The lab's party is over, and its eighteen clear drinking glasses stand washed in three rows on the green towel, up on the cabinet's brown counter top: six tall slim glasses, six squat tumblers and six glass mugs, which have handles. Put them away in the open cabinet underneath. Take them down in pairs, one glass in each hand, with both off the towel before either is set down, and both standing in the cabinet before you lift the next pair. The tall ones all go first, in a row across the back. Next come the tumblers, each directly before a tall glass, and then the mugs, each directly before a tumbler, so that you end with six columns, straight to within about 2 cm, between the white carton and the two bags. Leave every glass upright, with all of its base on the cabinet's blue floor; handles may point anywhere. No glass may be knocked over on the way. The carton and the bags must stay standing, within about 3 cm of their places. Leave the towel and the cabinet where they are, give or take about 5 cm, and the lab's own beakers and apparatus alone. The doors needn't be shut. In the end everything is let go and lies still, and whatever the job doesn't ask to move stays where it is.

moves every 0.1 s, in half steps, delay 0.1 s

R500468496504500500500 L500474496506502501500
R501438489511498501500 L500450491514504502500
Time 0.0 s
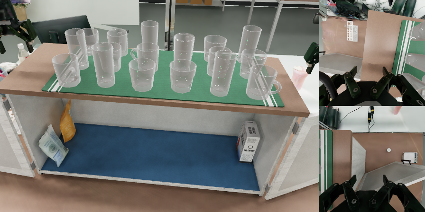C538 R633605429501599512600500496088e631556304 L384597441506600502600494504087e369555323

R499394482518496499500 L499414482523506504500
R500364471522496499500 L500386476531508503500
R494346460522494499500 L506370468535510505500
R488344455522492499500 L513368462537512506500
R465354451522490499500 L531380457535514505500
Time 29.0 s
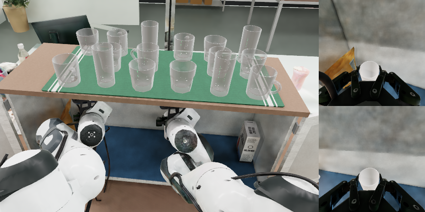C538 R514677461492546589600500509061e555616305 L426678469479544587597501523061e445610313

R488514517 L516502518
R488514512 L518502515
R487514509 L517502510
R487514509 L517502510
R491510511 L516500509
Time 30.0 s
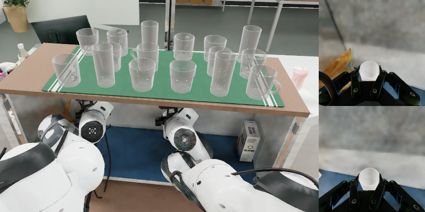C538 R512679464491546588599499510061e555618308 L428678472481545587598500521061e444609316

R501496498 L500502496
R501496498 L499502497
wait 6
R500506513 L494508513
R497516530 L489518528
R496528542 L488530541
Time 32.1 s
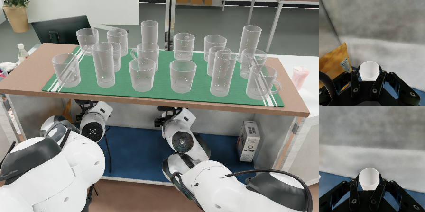C538 R511686471491544589599499511061e557627315 L426688478480546586597500522061e443614325

R499524511 L504516515
R500520509 L504512515
R498516508 L504506515
R499512506 L504504515
R499510506 L503502512
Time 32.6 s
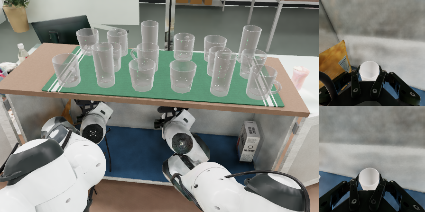C538 R511688472491544589599499511061e557629316 L426690479480546586598500522061e443616325

R501510507 L503502512
R501508507 L501502512
R500506504 L500502509
R499504502 L499500506
hold
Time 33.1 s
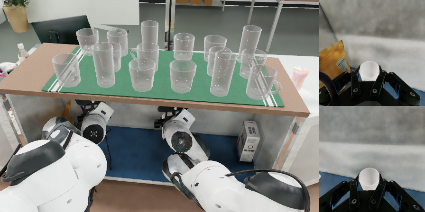C538 R512689473491546589600499510061e557629317 L426690480481545587598500521061e443618326

hold
L499496497
L499496497
L499498497
hold
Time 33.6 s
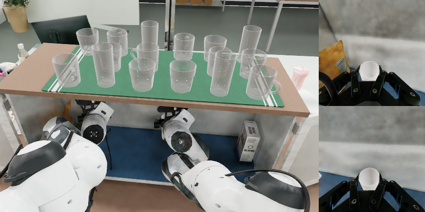C538 R511690473491546589599499510061e557629317 L426690481481545587598499522061e443618327

hold
hold
hold
R501500498502500501527 L500500496499500502527
R501500498502500501527 L500500496499500502527
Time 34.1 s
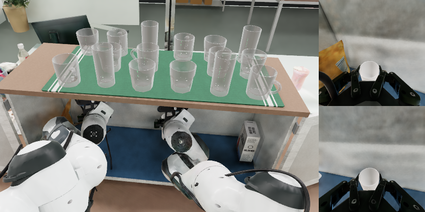C538 R511690473491546589600500510061e557629317 L426690481481545587598499522061e443618327

R501500498500498500527 L499500497499500502527
R501498498501498498521 L497500497497500503522
R501500498501498498509 L495502498497500503509
L495504498
L495504498
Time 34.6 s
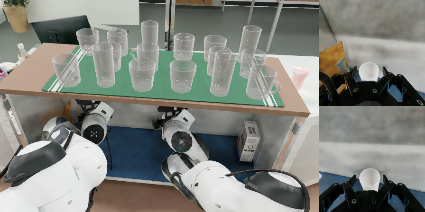C538 R511689473491546589599500510088e557629317 L427689481481544588598500521087e443618326

L495504498
L497504497
L497502497
R503502499
R503502499
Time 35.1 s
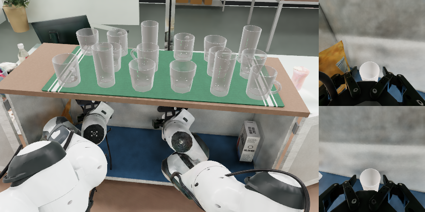C538 R511689473491545589599499511088e557629317 L426690481480545587598500522087e443618326

R504488486 L502486486
R505474474 L505474474
R508454449 L513452449
R509436427 L517436429
R510438406 L520442408
R514446392496504500500 L520456395
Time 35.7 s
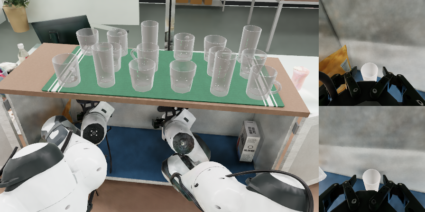C538 R510684468489543589599499512088e556625312 L428683476481544588598501521087e444614320

R518458387496504500500 L518468389
R521474415496504500500 L509482418
R522482418496504498500 L507486422499500497500
R522482418 L510488421
R519478410 L512488411501502498500
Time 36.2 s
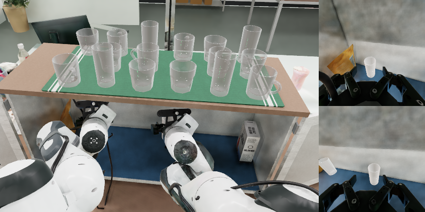C538 R510678453489545589599500512088e553615299 L432678461481545587598501521087e445608305

R515482423 L512488426
R514480416 L514488421
R513480414 L514486416
R515478406 L517486409500500496500
R513482423 L514488425
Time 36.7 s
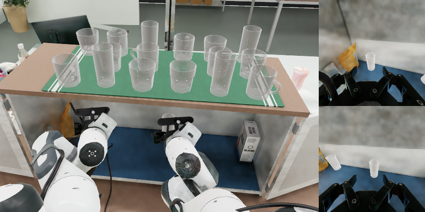C538 R511676439490544589599499512088e553611285 L435676447482545588598502519087e445606291

R513482418 L514488421
R515482414497506503500 L515488419501500494500
R514482407497506503500 L517486411
R513488423497506503500 L514490427
R515486419495508502500 L514488425
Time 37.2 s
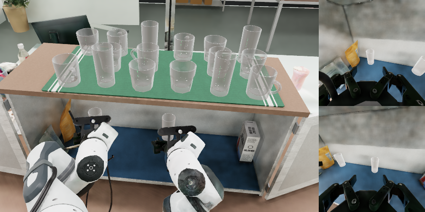C538 R511672422489543590599499513088e555609269 L439674431484546587598502517087e440605273

R516482417495508502500 L513486423502500496500
R517476411495508502500 L517482415
R515482428497506503500 L513482433
R518474427497506501500 L514474432506502496500
R522466429497508501500 L514466432508502497500
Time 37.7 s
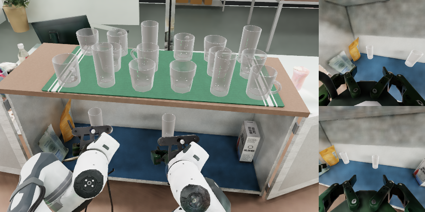C538 R511668407489544589599499513088e560607254 L443673416485548586599502516087e432604258

R524456423497508501500 L514460427510502498500
R521462439497508501500 L511464441510500498500
R526440433499508502500 L516440431510502498500
R533418427499508502500 L521418421509504500500
R540388432499508502500 L524384423510508498500
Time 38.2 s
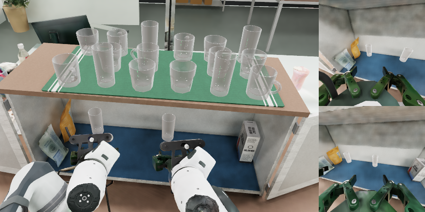C538 R512661396489545589599499512088e567605242 L446669404488549586599501513087e423605245

R544368437500506500500 L527364427511512501500
R548360454 L521348448510514502500
R552358469501504494500 L516342470508512506500
R553358480501506494500 L510338492508512506500
R551358484499506493500 L512336503507512508500
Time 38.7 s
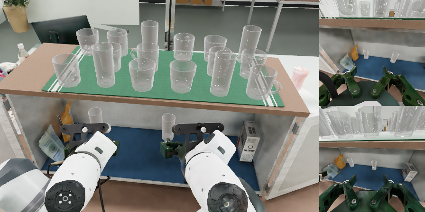C538 R518633386488544589599503511088e581599229 L451643391496548587600497506087e403603231

R549358485499504493500 L516336507507512508500
R545358483499504493500 L522336506506514507500
R540356481499504493500 L527336504506514507500
R538354480499504493500 L528338502504514506500e490466513
R539352483500504491500 L530340503504514506500
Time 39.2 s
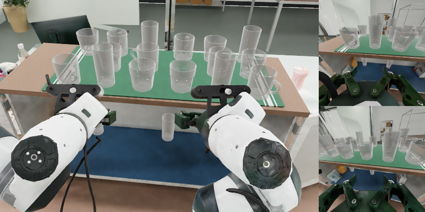C538 R527606384489544589599503511088e589594225 L452614392503546589600498497087e397598231

R541350483500504491500 L531340505502514505500
R548352496499504493500 L531340514502516505500
R552354506499504493500 L529340522500516504500
R564374538499504493500 L525346547500516504500
R570392567496504494500 L519352570500514504500
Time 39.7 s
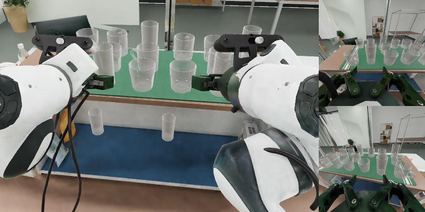C538 R535578383488542590599503511088e593590226 L455585391512545589599498488087e394591234

R562434577494506493500 L514392579500510504500
R546464572494506493500 L512430576500506504500
R528482555494504493500 L512460560500504504500
R517486539498502495500 L512470545504504506500
R514484528501502494500 L510468535506504505500
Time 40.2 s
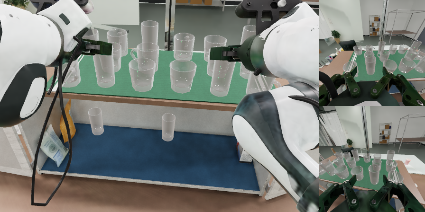C538 R544569393489544589599503511088e594582233 L455572402517548586598497482087e395579244

R513484526501504494500 L508466530509502504500
R515484525501504494500 L506466529509502504500
R516482527501504494500 L506466531509502504500
R515482529501504494500 L507466534509502504500
R513484524501502494500 L508466530507502503500
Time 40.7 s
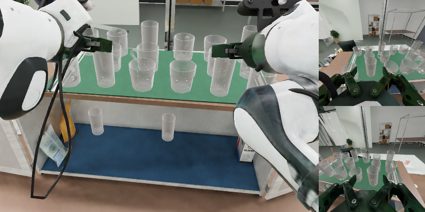C538 R546569396489545589599502511088e594580235 L455572405518548586598498481087e395576247

R511484520501502494500 L509466524507500503500
R507484514502502495500 L509468519507500503500
R506484511502504495500 L510468516509500504500
R507484510501504494500 L509470515509500504500
R507486510501504494500 L509470515509500504500
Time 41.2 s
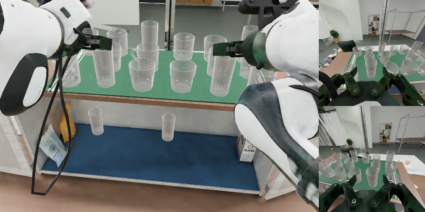C538 R546568397489544589599502511088e594579236 L454571407518548586598498481087e395575248

R505488509 L509474513505500502500
R503492508 L508484510
R503498503 L508494506
L505500502
R499504497 L503504499
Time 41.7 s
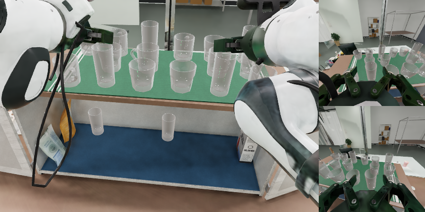C538 R547566399491544590600499510088e593578238 L455567409517546587598500480087e396574250

R500502496
R500502496
hold
hold
hold
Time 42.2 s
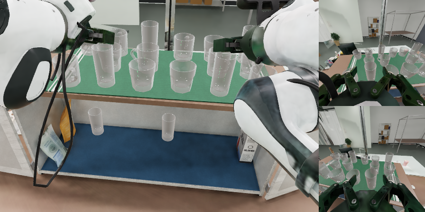C538 R547566399492545589600500509088e593578238 L456567409518546587598500480087e396574250

hold
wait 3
R500518513 L500518513
R497534530 L503534528
R497554549 L505554546
R496560562 L507562558
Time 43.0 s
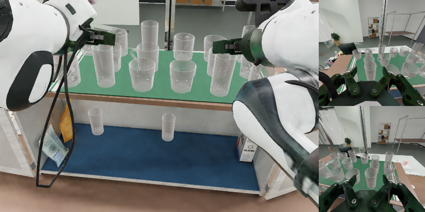C538 R547569400492545589600499509088e593578238 L456569410517545588598500481087e397573251

R497548556 L506550549
R496540551 L506542545
R493532543502496505500 L508534536
R493530539502496505500 L508530535
R493522530502496505500 L506522525
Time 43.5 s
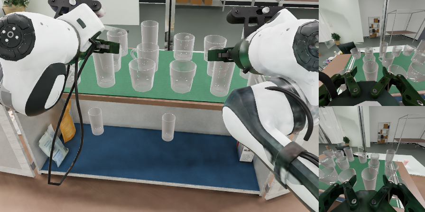C538 R547577407494546589600498508088e590576243 L457578417516545588598501481087e400572255

R494520528503496503500 L505520522
R493518525505496504500 L506518520
R493518525505498504500 L506518520
R495518524 L503518521
R497514521 L502514519
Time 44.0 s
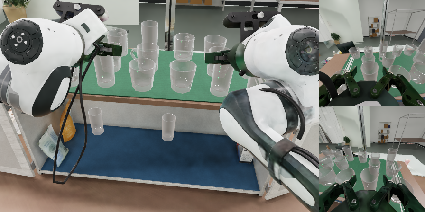C538 R546581411493546589600498508088e589575246 L458581421517545588598501481087e401570258

R497512521 L502514519
R497512521502496505500 L502514519
R495512520502496505500 L503514517
R496510518502496505500 L502510514
R495508515503496503500 L502506510
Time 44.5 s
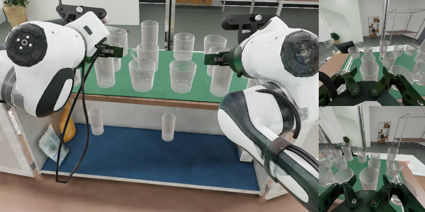C538 R546582413494546589600498508088e589575247 L458583423517545588598501481087e402570260

R497504512503498503500 L501504507
R497504512 L501502507
R498502510505498504500 L501502507
R498502510505498504500 L500502504
R498502508
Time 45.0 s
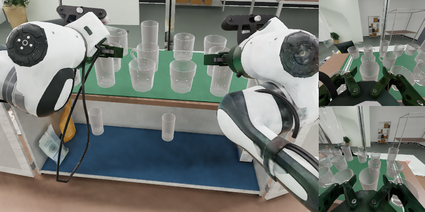C538 R546583414493545589600498508088e589574248 L458584424517545587598500481087e402569261

R498504505
R497502503
hold
hold
hold
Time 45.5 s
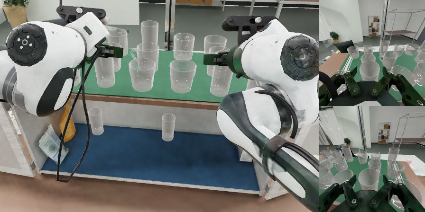C538 R546583415492544589600501509088e589574249 L458584424517546587598499481087e402569262

hold
hold
R500500500499498497460 L501498498502502501460
R501500498499498497460 L501498498502502501460
R501500498501498498460 L500500500501500503460
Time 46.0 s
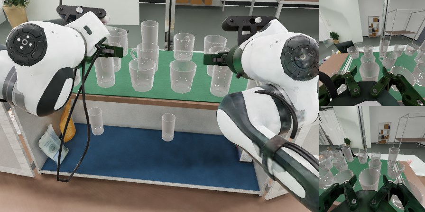C538 R546583415492544589600501509079e589574249 L458584424518545587598499481079e402569262

R501500498500500500460 L500502500499500502460
R501500498500500500460 L498502499499500502460
R501500498500500500460 L498502499499500502460
R501500498500500500460 L498502499499500502460
hold
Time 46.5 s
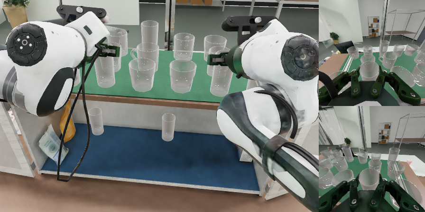C538 R546583415492544589600500509061e589574249 L458584424518545588598499481061e402569262

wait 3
R499476493 L500480491
R498452486 L499458482
R489424457 L504432453
R477400430 L507408426
R467414408 L511418404
R466436396 L514438392505496498490
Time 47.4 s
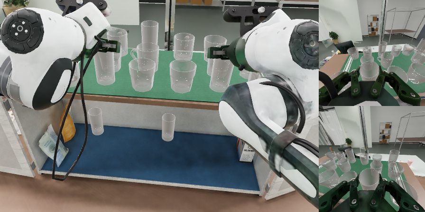C538 R543576411489545589599502511061e590574247 L460578419518547586598500479061e400570259

R469462394502508495490 L513460389505494498490
R485476416503510497490 L505474417506492496490
R489494423503512497490 L501492421504490495490
R491510423504514500490 L501506421503490493490
R489524418502512501490 L504518414503492493490
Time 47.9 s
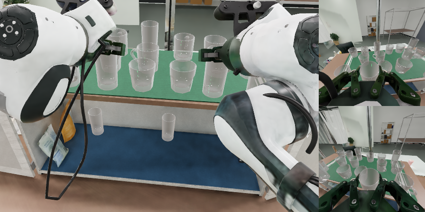C538 R535571395488546588599500513061e592580237 L465573403517547587598503480061e398577248

R496522432504512502490 L502514428503492493490
R499540440504512500490 L504530434505492494490
R503556451504512500490 L503544440505492494490
R501572454504514500490 L508560440504492491490
R505556465504512502490 L503548451504492491490
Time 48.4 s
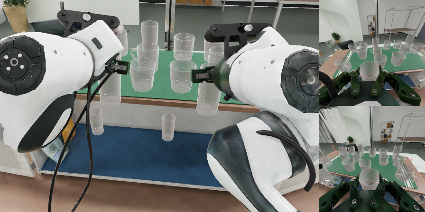C538 R530580385490547588599499512061e592586230 L469579391515547587598504481061e396584240

R508556473505512502490 L500554461504492491490
R510560483507512503490 L500560471504492491490
R510572487508510502490 L502574477503494488490
R510556492510510502490 L501558483503494488490
R513560495510510502490 L501558489506496487490
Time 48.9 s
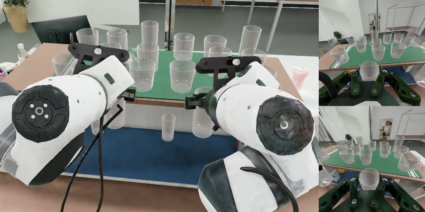C538 R528593381492548587600499510061e592592226 L471592386512548587599505484061e396589236

R514562498510510502490 L502560496508496488490
R513572501510508502490 L504570502508496488490
R513554501510508502490 L499554502508496488490
R514556502510508502490 L497552507508496488490
R514558504509508504490 L497552512508494486490
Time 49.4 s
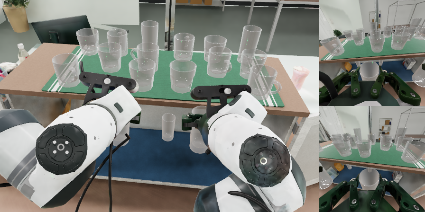C538 R528610382493548588600499508061e590596224 L473609385511549586599505485061e398593234

R513568506509508504490 L500562515508494486490
R511552505510508502490 L500546515509494489490
R512556508510508502490 L499548517509494489490
R510558511510508502490 L501552518509494489490
R510568516510510502490 L502562521510494487490
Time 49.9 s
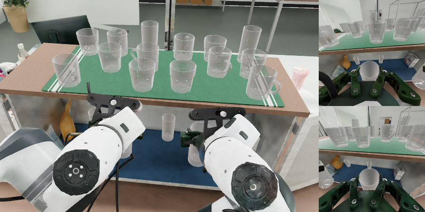C538 R529625382494548588600499508061e589598224 L475623386509549586599505486061e401595234

R510552516508510502490 L499546517510494487490
R509554519508508502490 L498548519509494489490
R508556521510508502490 L498548519509494489490
R507568523510508502490 L501558522509494489490
R508556521508508502490 L500542520509496489490
